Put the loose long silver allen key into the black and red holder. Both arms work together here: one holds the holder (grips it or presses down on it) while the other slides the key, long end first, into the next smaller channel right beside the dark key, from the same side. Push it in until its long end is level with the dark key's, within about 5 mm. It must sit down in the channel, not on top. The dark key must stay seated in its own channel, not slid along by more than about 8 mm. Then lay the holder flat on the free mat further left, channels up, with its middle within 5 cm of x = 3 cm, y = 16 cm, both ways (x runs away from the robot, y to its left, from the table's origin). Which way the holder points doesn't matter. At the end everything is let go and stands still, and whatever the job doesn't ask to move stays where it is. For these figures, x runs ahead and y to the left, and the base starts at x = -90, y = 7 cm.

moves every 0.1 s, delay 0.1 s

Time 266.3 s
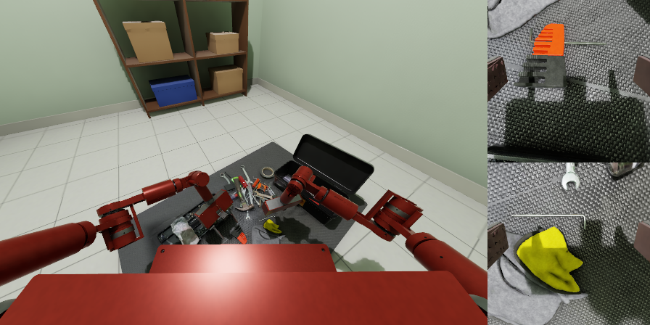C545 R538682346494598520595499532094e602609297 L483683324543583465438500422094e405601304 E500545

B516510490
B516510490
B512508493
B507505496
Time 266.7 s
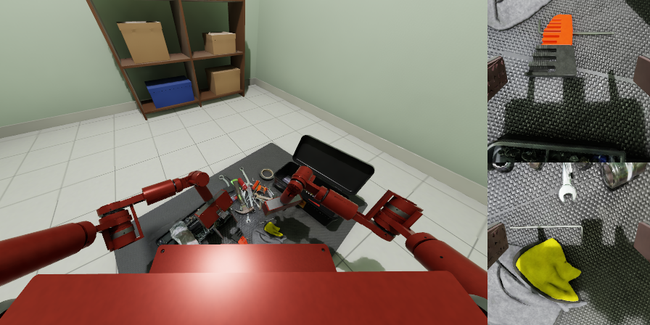C545 R539685344494598520595499532094e603612295 L484686323543583465438500422094e406603302 E500545

hold
hold
hold
hold
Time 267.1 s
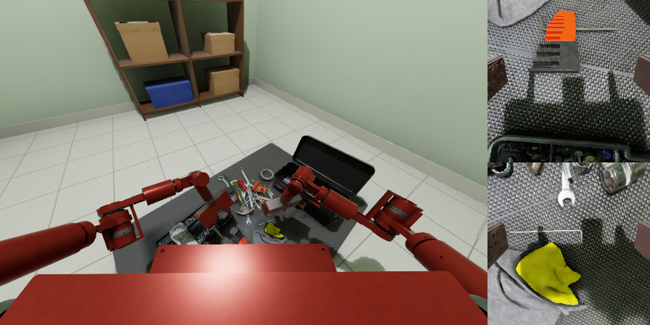C545 R539685344494598520595499532094e603612295 L484686322543583465438500422094e407603302 E500545

R504507497496500499475 L506506499499500499494
R507514495493499498475 L511511497498500498494
R510521492490499496460 L519516495498499497488
R512526490487499495460e477507494 L523521494497499497490e540502492
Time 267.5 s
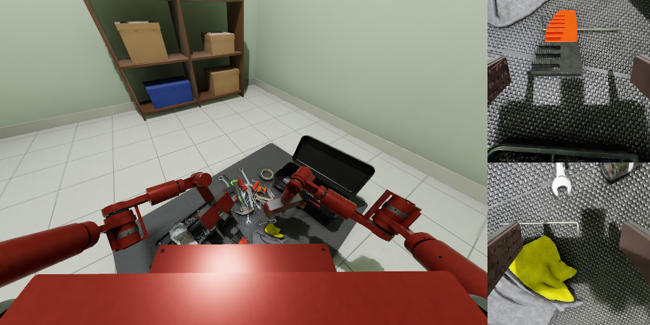C545 R542689342496599513594500533064e601612295 L486689322544582464437499422086e412603301 E500545

R509524492490499496460e477510491 L518520494497500497491e542495494
R505521493493499498470 L514516494498500498494
R502515497497499499484 L508511499
R500510499499500500495 L504508500
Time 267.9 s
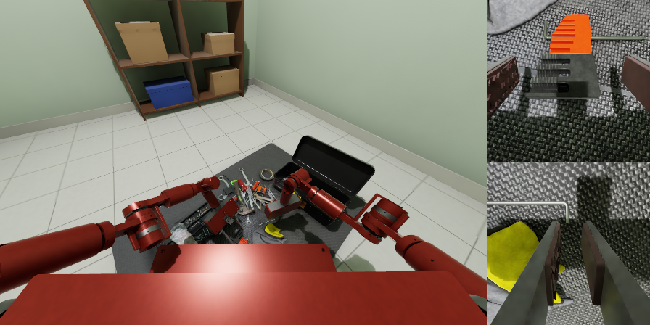C545 R546698340501600500594499535012e593614294 L493697319547579461438499422076e427601300 E500545

R500506500e495509493 L500506500
R500502500e495506493
R499502498
hold
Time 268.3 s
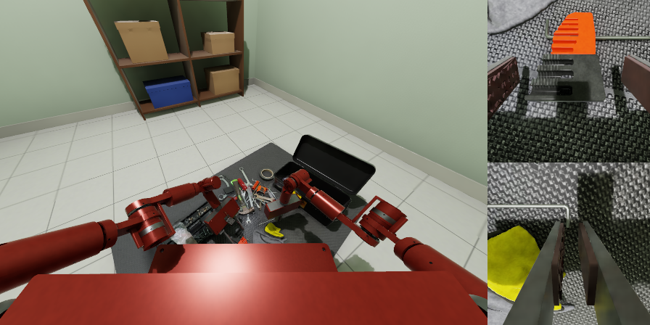C545 R545698340501600500594499535009e592615292 L493697319548579462438499421075e429599300 E500545

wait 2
R500502500 L500502500
R500504500 L501504501
R500504500 L501504501
R500505500501500500500 L501505501
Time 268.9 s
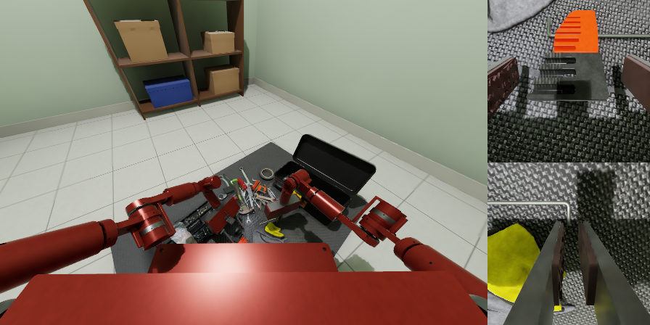C545 R543700339501600499594499534009e589616291 L490698320547579461437500422075e427599301 E500545

R500504500e500510494 L501505501
R500505500e499509495 L501505500e501507498
R500507500 L500506500
R500505500 L500505500
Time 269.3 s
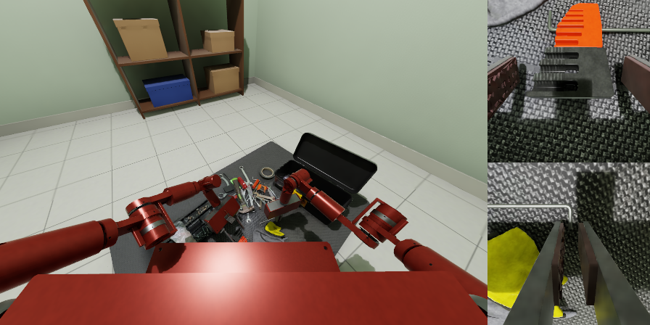C545 R546695340500600500594499534009e592613291 L493694321547579461437499422075e430595302 E500545

R500504500 L500504500
R500505500 L500505499
R500504500 L500504500
R500503500 L500503500
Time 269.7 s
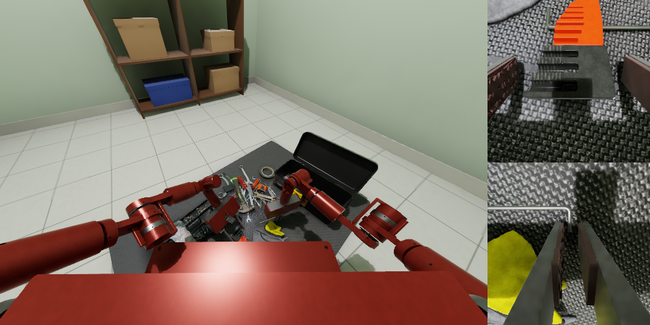C545 R546695340501600500594499534009e591613291 L494694321547579461437499422075e430595302 E500545

R500504500e499507496 L500502500
R500504500e498507496
R500505499
R500505500
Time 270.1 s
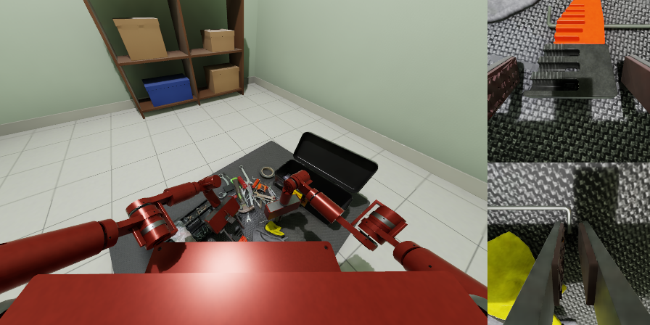C545 R546696340501600500594499534009e591614290 L494694321547579462437500422075e430595302 E500545

R500504500
R500500500 L500500500
hold
hold
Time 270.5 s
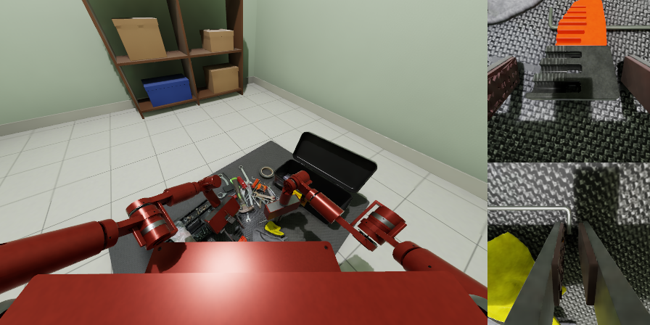C545 R545697340500600500594499534009e590614290 L494694321547579462438500422075e430596301 E500545

hold
R500503500 L499501499
R500504500 L498502497
R500502500500500500490 L499502498500500500460e484518494
R500502500500500500490 L500501499501500500460e484518494
R500504495 L498502499500500500460e491509497
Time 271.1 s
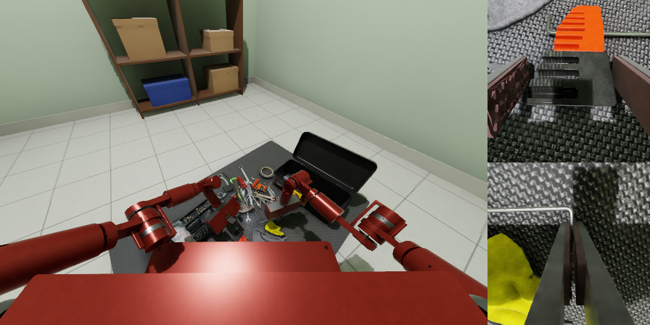C545 R546696341501600501594499534001e590614290 L495693321548579461438500422059e429598300 E500545

L498502499500500500460
L499501499500500500460
L498502499500500500460e500499502
hold
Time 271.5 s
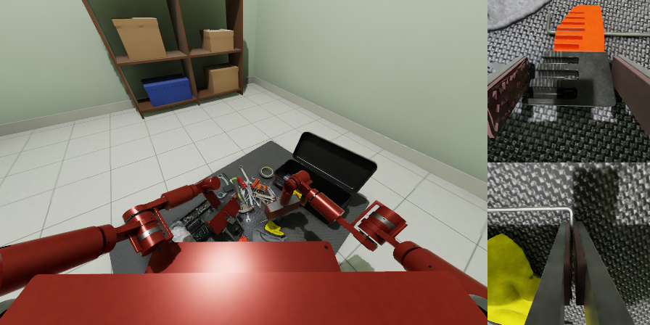C545 R546696341501600501594499534001e591614290 L495693321549579462438501422059e426601299 E500545

Le503498501
Le504499500
Le504499500
Le504498501
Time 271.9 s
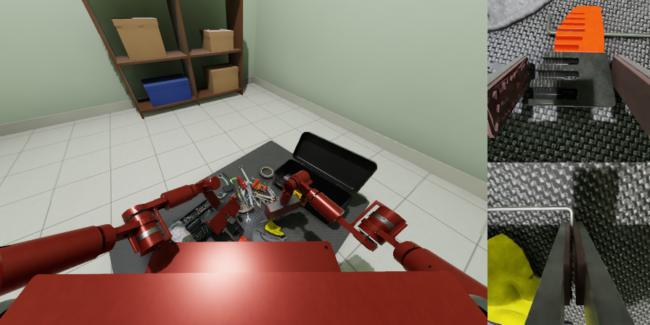C545 R546696341501600501594499534001e591614290 L495693321549579462438501422059e426601300 E500545

Le504497501
Le504498500
Le505498500
Le505498500
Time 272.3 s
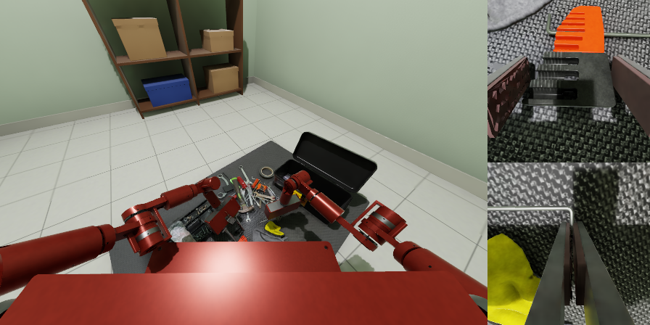C545 R546696341501600501594499534001e591614290 L495693321549579462438501422059e425600300 E500545

Le503486510
Le508475516
L497501502e511482509
L496502507
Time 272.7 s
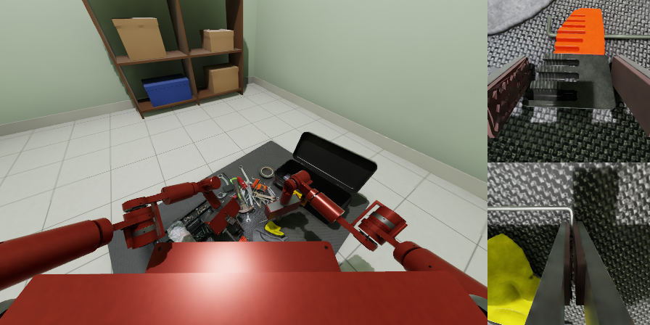C545 R546696341501600501594499534001e591614290 L495693320549578461437500422058e426595304 E500545

L497502506
L498501506
L497502506
L497502505
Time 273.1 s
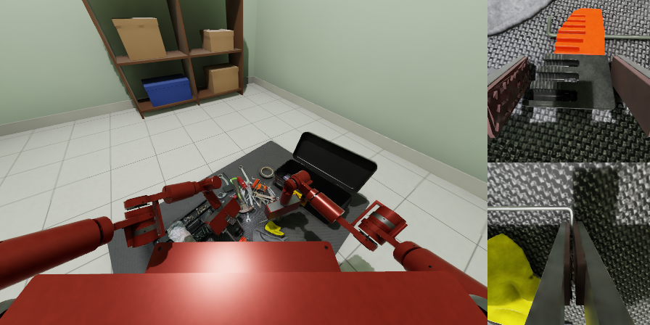C545 R546696341501600501594499534001e591614290 L495693319549578461437500422058e427594304 E500545

L498501504
L498501503
hold
Le504501498
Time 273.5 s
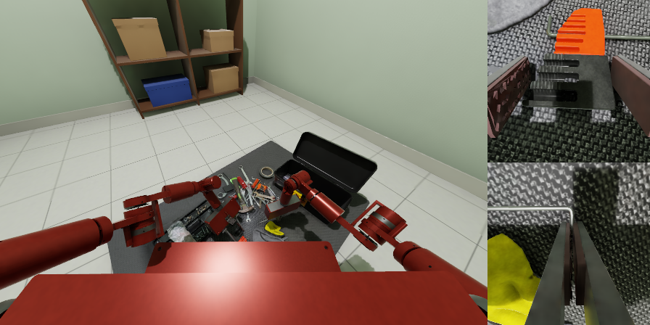C545 R546696341501600501594499534001e591614290 L495693320549578461438500422058e427594304 E500545

Le504501498
R500493500 L500500501e503500499
R500484500 L499499501e499502499
R494480499500497500499 L498498503
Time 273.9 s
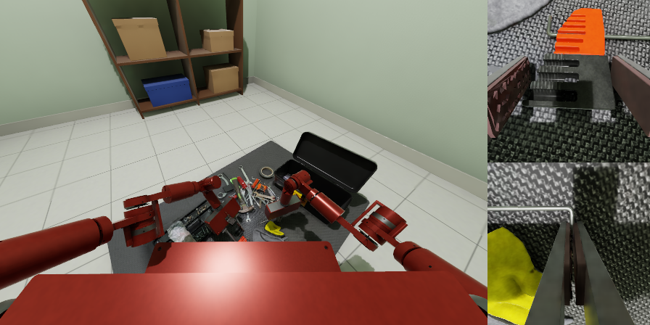C545 R546695339501600500594499534001e591614290 L495693320549578461438500422058e427593304 E500545

R490479497501495499499 L497498504e501502499
R480486494502489498499 L497499504
R472493491502483497499 L497500504
R468496489503481497499 L498500504
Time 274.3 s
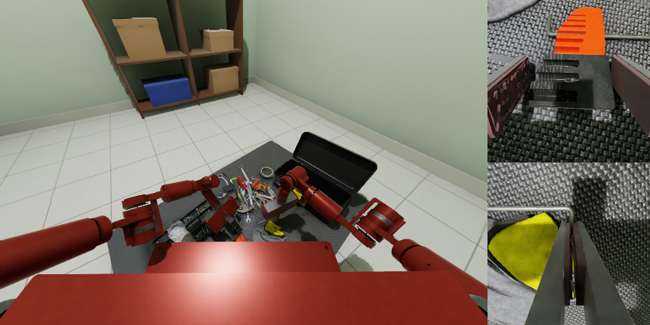C545 R540688337503600501589497545001e588613291 L492693322548579462438500422058e426594305 E500545

R468497489503481497499 L499501503e504505495
R468498489502481497499 L500501501499500500515e500508495
R468498490502482497499e471499493 L502499500499500500515
R475502493502486497499e475500490 L500501501500500501511
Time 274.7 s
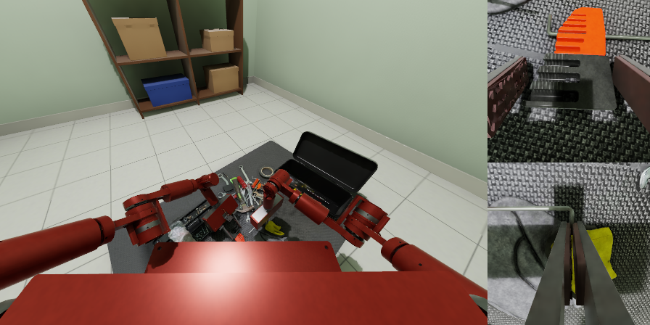C545 R526686332506600506572491569001e579611291 L491693323548579462438500422067e428593304 E500545

R480503494502490498499
R489506498501495499499 L499502501501500501500
R495507501 L498502502502501502500
R497505501 L497502502
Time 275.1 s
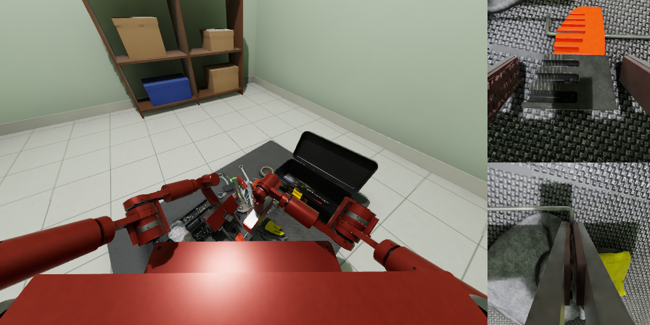C545 R520688332508599509562488577001e573611291 L493693324546580463438500422073e428594303 E500545

R498504501e495501493 L496503502502500502500e501504495
R500503501e496501493 L497502501e500506494
L497502500e507504493
Le512501493
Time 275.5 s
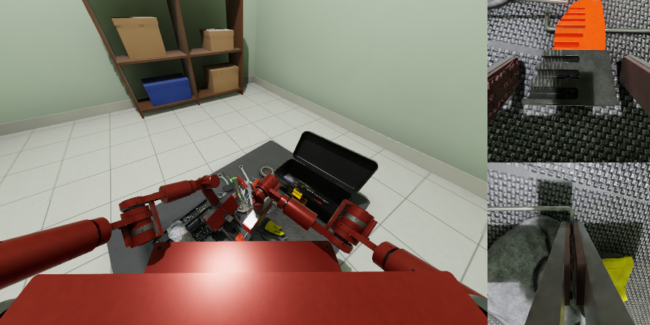C545 R520689332508599509562488578001e571611290 L492694324545582464438500422073e425596303 E500545

Le513499494
Le512499494
Le512499494
Le512499494
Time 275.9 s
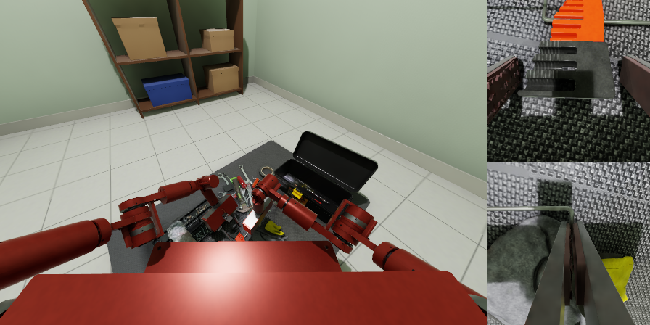C545 R520689332508599509562488578001e571611290 L491694324545582465438500421073e425597303 E500545

Le512499494
Le512498494
Le512498494
R498501501 L501500500
R498502501 L501499500
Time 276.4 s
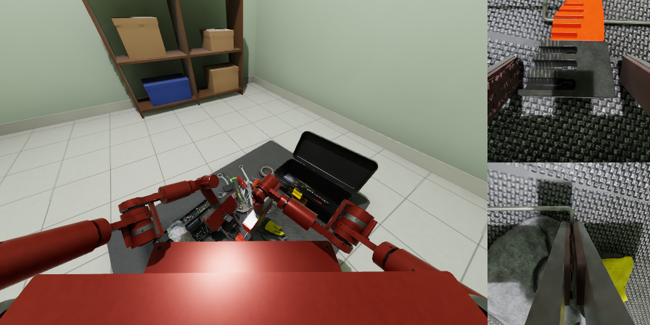C545 R520689332508599509562488578001e571611290 L491694324545582465438500421073e425597303 E500545

R498503501
R498503501 L500499500
R498502501 L500499500500500501460e501506496
L500500500500500501460e502506496
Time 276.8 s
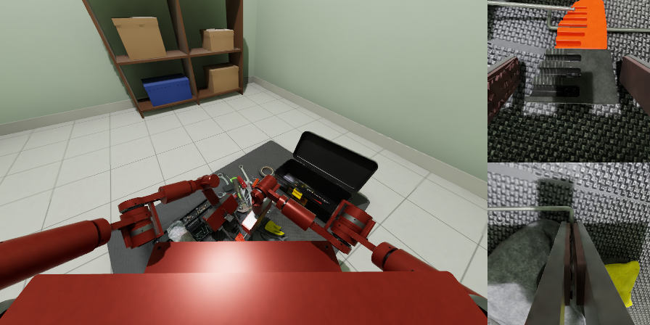C545 R519690332508599508562488578001e570611290 L491693324545582465438499421059e424597303 E500545

L500502499500500500460
L500501500500500500460
L500500500500500500460
hold
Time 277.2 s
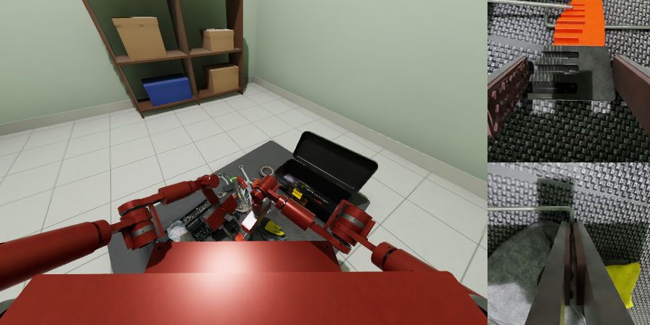C545 R519690332508599508562488578001e570611290 L491693324545582465438499421059e424598302 E500545

hold
hold
hold
R500501501
R500502502
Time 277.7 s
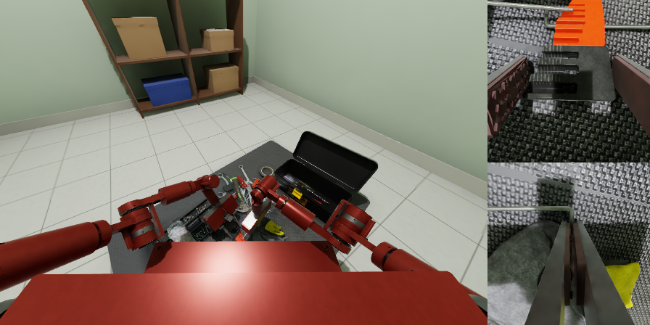C545 R519691332508599508562488578001e570611290 L492693324545582465438500421059e424598302 E500545

R498503501
R497503500
R497503500
R498503499
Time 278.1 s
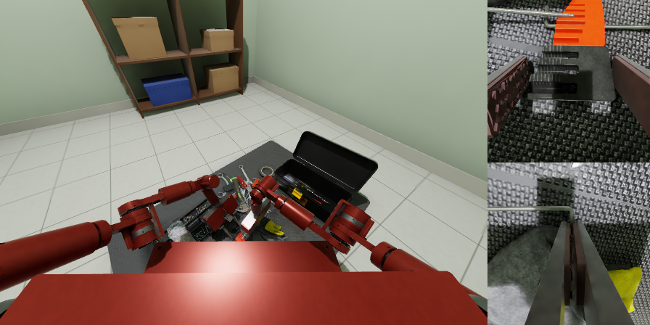C545 R518691332508599508562489578001e569611290 L492693324545582465438500421059e424598302 E500545

R499503498
R499503498
R499504498502500499499
R499502499
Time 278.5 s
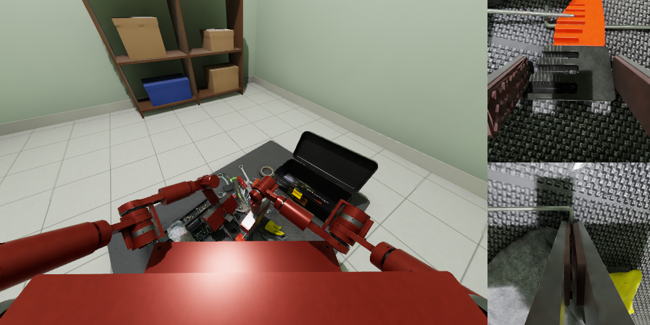C545 R518692333508599509561487578001e568610290 L491693324544582465438500421059e424598302 E500545

hold
hold
hold
R501501499
R501501498501501500499
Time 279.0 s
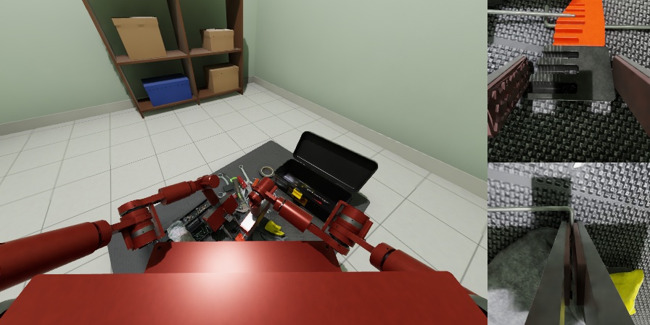C545 R518692332509599511561486578001e568611289 L491693324544582465438500421059e424598302 E500545

R500502498501501499499
R500502498501501498499
R500502499
R499502499501500499499
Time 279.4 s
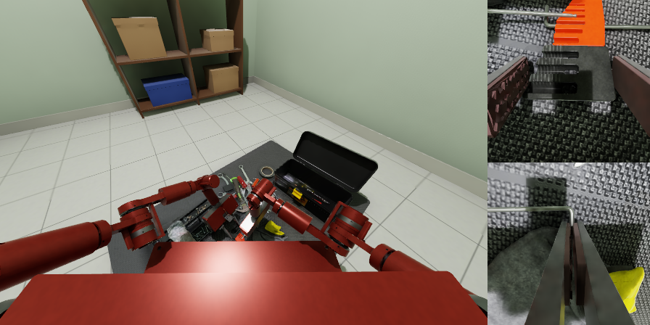C545 R518692332511599512562484577001e568611288 L491693324544582465438500421059e424598302 E500545

R499501499502500499499
R498501499e496504493
R500502499e496503494
R499501499
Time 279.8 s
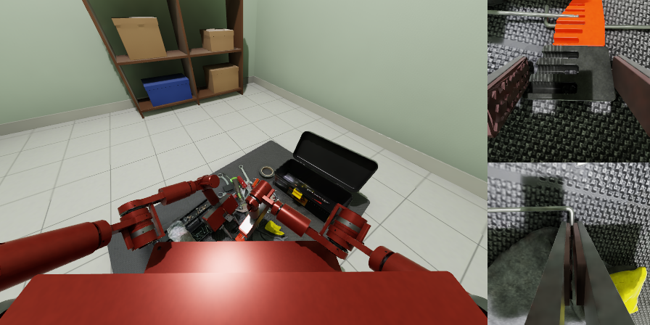C545 R518693332512598514561481577001e566612287 L491693324544582465438500421059e424598302 E500545

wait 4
R501501501501500499499
R503501502
R503501502501501499499
R503501502502501498499
R500501500
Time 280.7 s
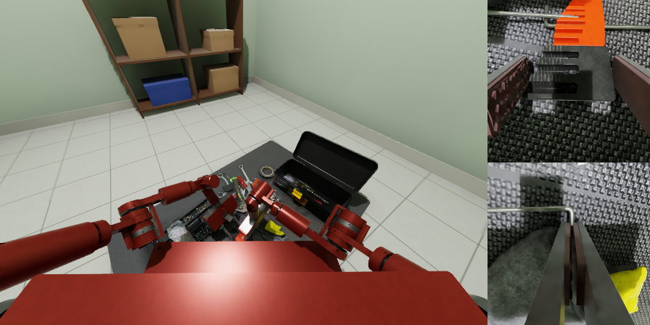C545 R518693332513598515562480576001e566612286 L491693324544582465438500421059e424598302 E500545

R498501498
R499501498
R499501498501500499499
R498501497
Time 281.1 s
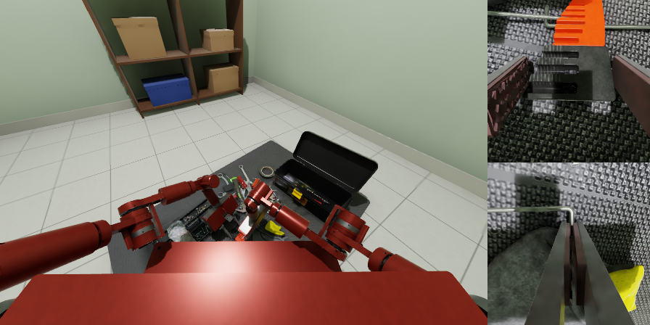C545 R518693332515598517562478575001e565612286 L491693324544582465438500421059e424598302 E500545

R498501498
hold
hold
hold
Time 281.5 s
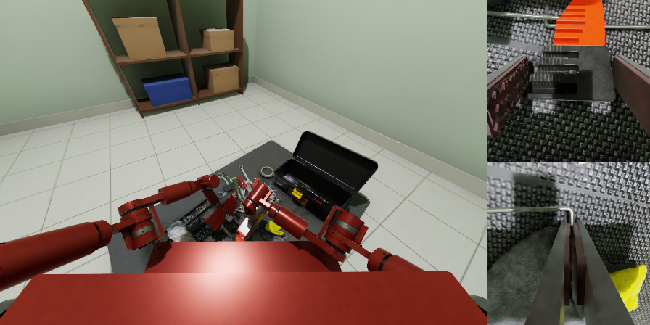C545 R518693331515597517561477576001e565612285 L491693324544582465438500421059e424598302 E500545

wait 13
R500499500 L500499500
R501499500 L500498500
R501499499 L500497500
L500496500
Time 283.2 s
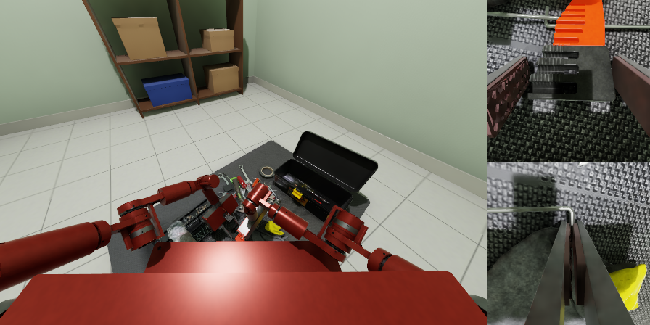C545 R517693331515597517561477576001e565612285 L491692324544582464438499421059e423599302 E500545

R500499499 L500496500
R500499499 L500497500e499507496
R499499499 L500496500e500507495
R500500499499499501499 L501497499
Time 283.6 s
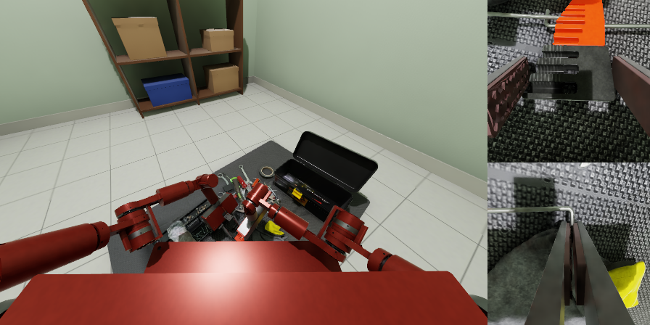C545 R517692331515597517562477575001e565612285 L491691324544582465438499421059e421600301 E500545

R499500498
R498500497
R498501497499500501499
R498501497
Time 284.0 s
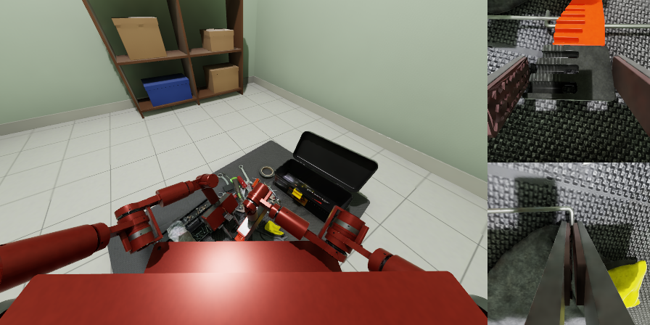C545 R517692330514598517562478576001e565613285 L491690324544582464438499422059e421601301 E500545

R498501496
R498501497
R498501498499500500499
R498500497
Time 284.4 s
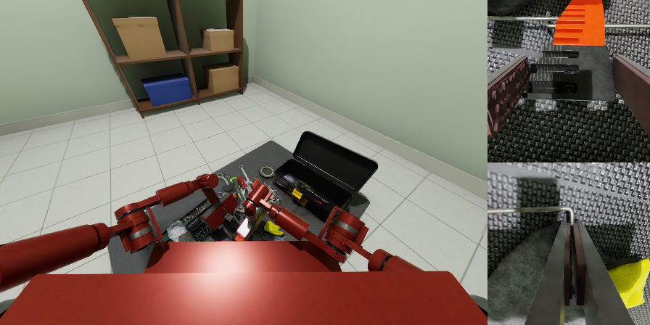C545 R516692329513598516561479576001e565613285 L491690324544582464438499422059e421601301 E500545

R498500497499500501499
R497500497
R497501497499500501499
R498501497
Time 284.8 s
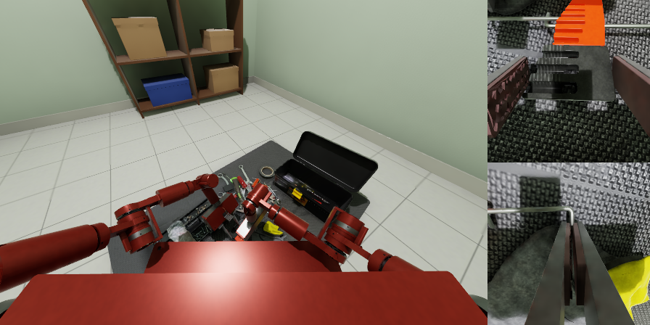C545 R516692328513598514562481576001e565613285 L491690324544582464438499422059e421601301 E500545

R498500497
R498500497499500501499
R498500497
R498501497
